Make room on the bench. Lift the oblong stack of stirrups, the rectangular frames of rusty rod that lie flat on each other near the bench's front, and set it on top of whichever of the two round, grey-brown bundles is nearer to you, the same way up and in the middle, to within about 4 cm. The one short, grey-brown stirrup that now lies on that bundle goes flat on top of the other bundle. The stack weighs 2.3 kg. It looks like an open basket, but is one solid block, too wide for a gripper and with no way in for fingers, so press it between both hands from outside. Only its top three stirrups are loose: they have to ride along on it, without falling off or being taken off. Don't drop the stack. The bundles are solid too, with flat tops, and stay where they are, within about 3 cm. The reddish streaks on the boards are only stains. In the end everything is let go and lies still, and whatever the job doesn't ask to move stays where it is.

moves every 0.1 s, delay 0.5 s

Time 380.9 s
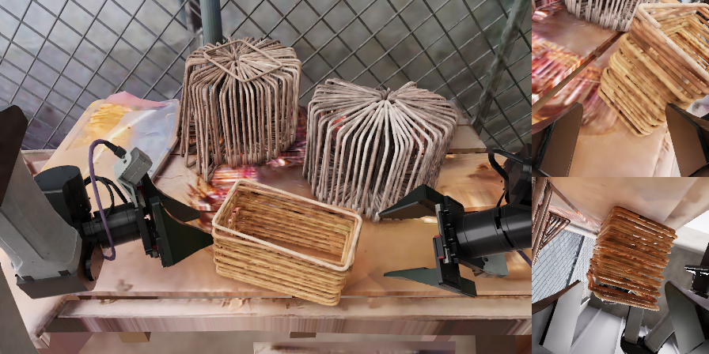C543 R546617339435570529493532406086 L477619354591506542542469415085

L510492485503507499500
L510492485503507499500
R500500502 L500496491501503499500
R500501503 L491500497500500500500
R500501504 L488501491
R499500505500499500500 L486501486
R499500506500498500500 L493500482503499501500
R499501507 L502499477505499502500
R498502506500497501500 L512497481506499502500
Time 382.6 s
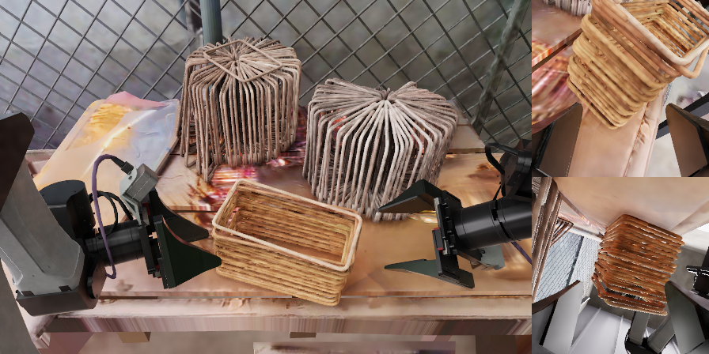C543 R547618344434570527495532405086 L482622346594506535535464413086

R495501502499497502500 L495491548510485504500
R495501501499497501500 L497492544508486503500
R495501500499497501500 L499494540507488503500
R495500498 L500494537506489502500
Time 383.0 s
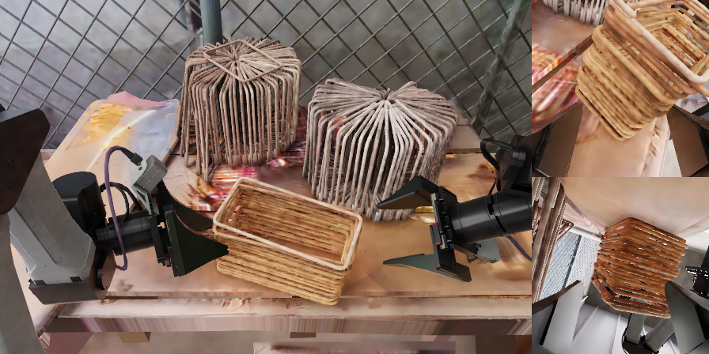C543 R547619346433569526497532405086 L483622352593506537536464414087

R495500497 L501494535506489502500
R496499496 L501495530505490502500
R496499495499499500500 L501495527505490502500
R496499496 L499494522505490502500
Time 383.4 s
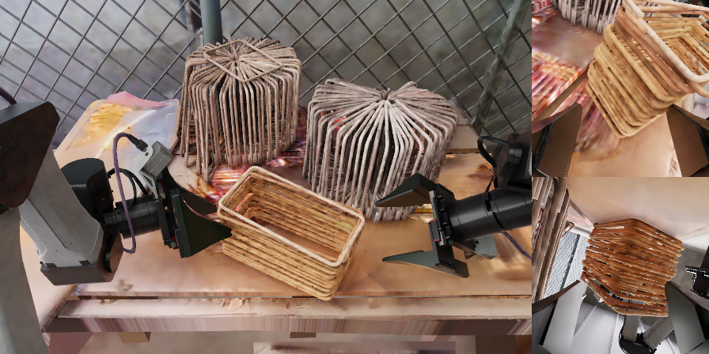C543 R547619348432569525498532405086 L483621360592506539539467414087

R496499496 L498494518506490502500
R496499496 L496495502504495501500
R496499496 L495496487502500500500
R496499496 L495493480
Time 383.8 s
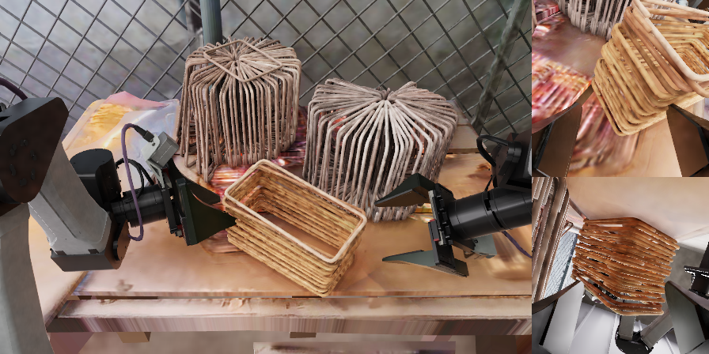C543 R547619348432569524498532405086 L485621365592506540539467414087

R496499496 L495489476503500500500
R497499496 L498482479506499500500
R497499497 L500477484508498500500
R498499497 L503478487507498500500
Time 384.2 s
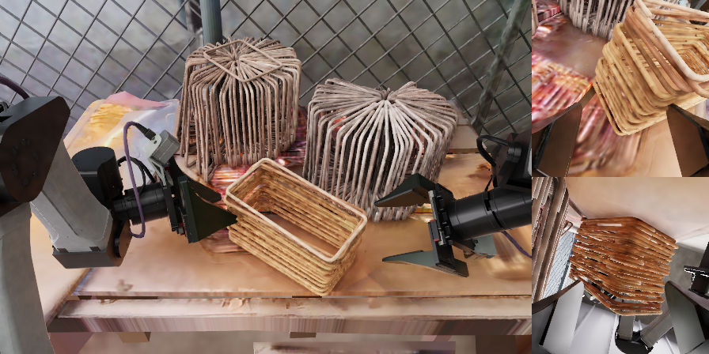C543 R547619348432569524498532405086 L485621365592506540540467414087

R499500497 L504479489508497500500
R499499497 L504481493508497500500
R499500497 L503483496508497500500
R499499497 L499486501508496501500
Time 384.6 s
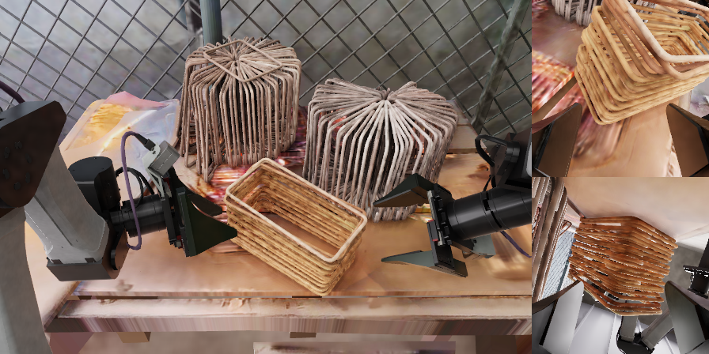C543 R546619347432569524499532405086 L485621357593507537537463415087

R499499497 L497488504507495501500
R499499497 L497489504507495501500
R499500497 L497490504507495501500
R499499498 L497490504507495501500
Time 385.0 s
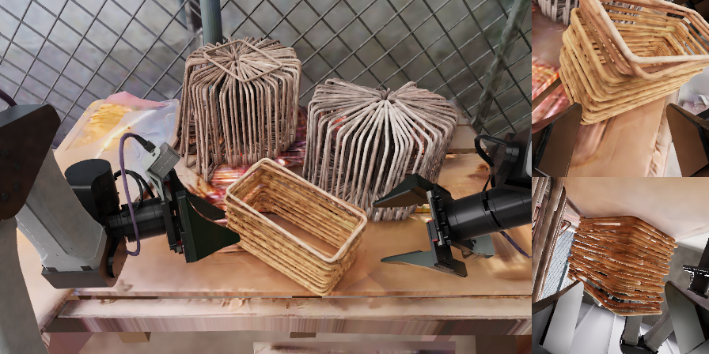C543 R546619347432569524499532405086 L487619353593506535535462414087

R499500498 L497490504507495501500
R499499498 L497490504507495501500
R499499498 L497490504507495501500
R499499498 L497490503507496501500
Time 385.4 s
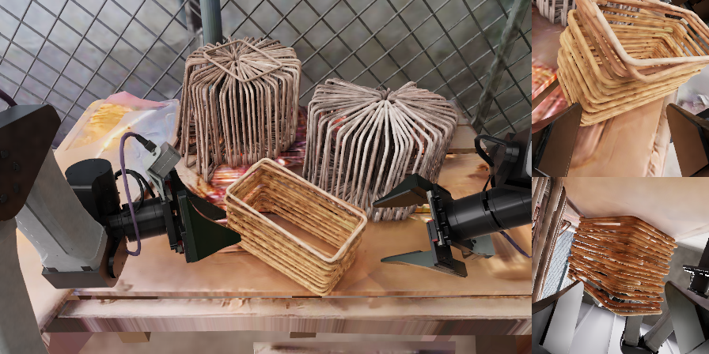C543 R546619347432569524499531405086 L487618353593506536535463414087

R499500498 L497491504506496501500
R499500498 L498495504504497501500
R499500498 L498498503502498501500
R499500498 L498499502
R500500498 L499499502
R500500498 L499500502
R500500498 L499500502
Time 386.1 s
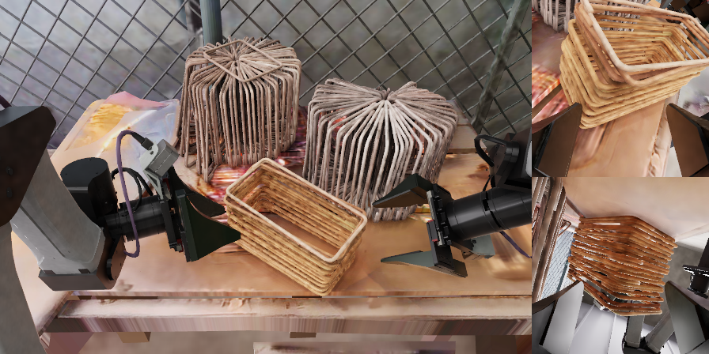C543 R546619347432569524499531405086 L487616354593505537537466413087

R500500498 L498500502
R500500498 L499500502
R500500498 L499500502
L499500502
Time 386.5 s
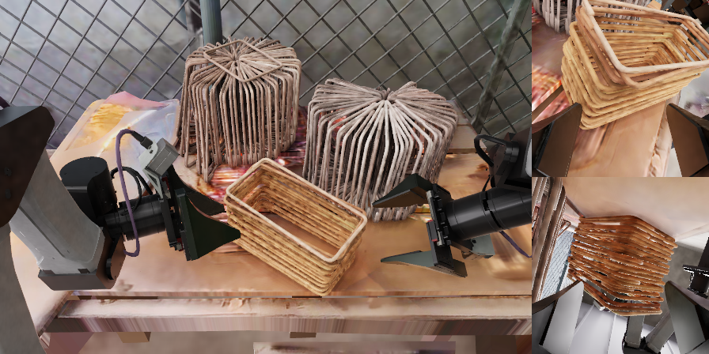C543 R546619347432569524499532405086 L487616354593505538537467413087

L498500502
L498500502
hold
hold
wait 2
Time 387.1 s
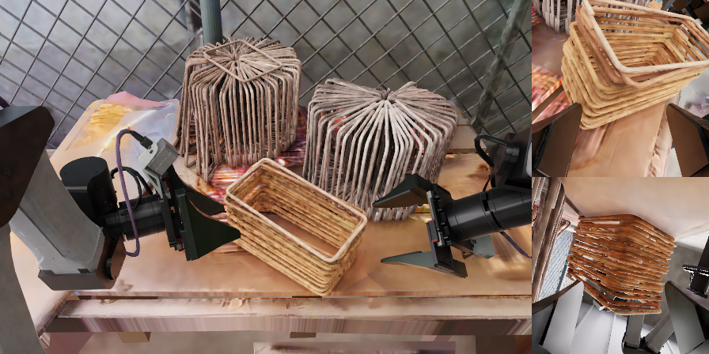C543 R546619347432569523499531405086 L487616354592505538537467413087

hold
hold
hold
hold
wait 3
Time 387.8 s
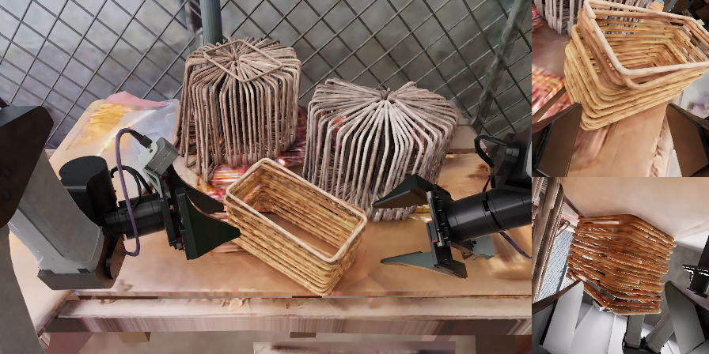C543 R546619347432569523499531405086 L487616354592505538538468413087

R496500500 L502500501
R492499501 L504500503
R485499502500498500500 L507501505500499500500
R480498504 L510501507
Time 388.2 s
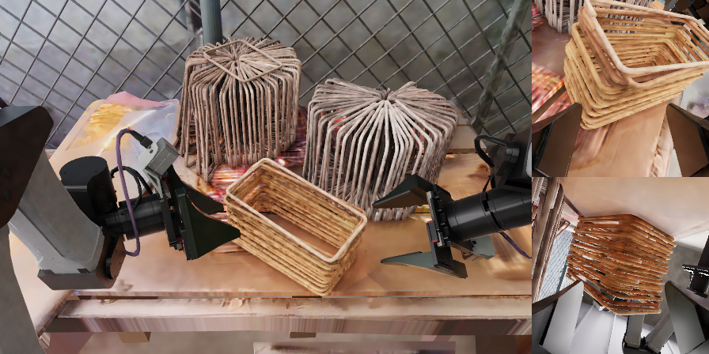C543 R546619347432569523499531405086 L487616354592505539538467413087

R478499506502498500500 L513501508
R478500507 L514500510501499500500
R481500510503500499500 L513500512
R483500511503501499500 L512501511
R487500512504502499500 L510502511
R490500511504502499500 L509503509
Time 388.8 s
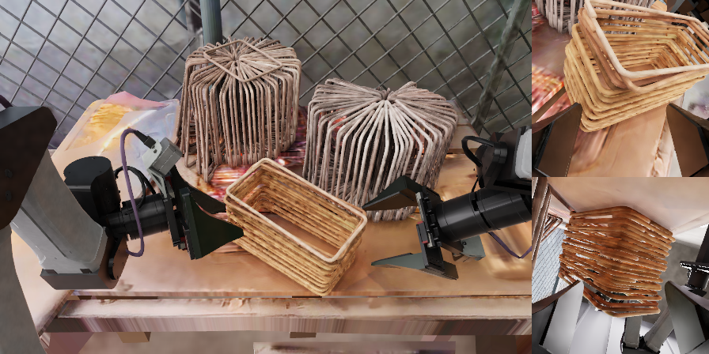C543 R539619345430569519502529404086 L489616355592506539539468414087

R494501510504502499488 L506504508498499499488
R495501509503501499488 L504505506498500499488
R497501506503500499492 L503505505498500499492
R497502503 L504505503
